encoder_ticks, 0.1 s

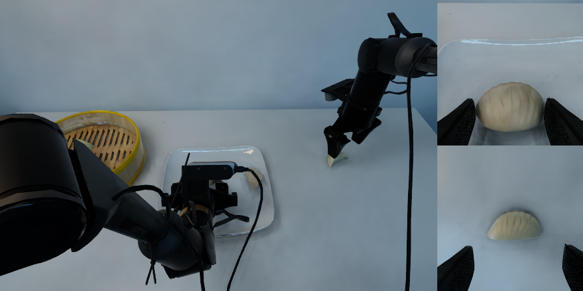R joints -1 124 -96 -1 65 -31, 432 -301 57, 0 -1 -100, 51 -86 1, 75. L joints -59 124 -51 -68 -55 18, 349 27 35, 90 -2 -43, -2 -100 0, 58. Camera -27 -13 513, 72 0 -70, -1 -100 -2
2038,3463,959,2037,2789,1695,75,1374,3463,1467,1278,1420,2255,58

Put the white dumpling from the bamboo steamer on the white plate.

2038,3463,959,2037,2789,1695,75,1375,3475,1464,1298,1408,2235,53
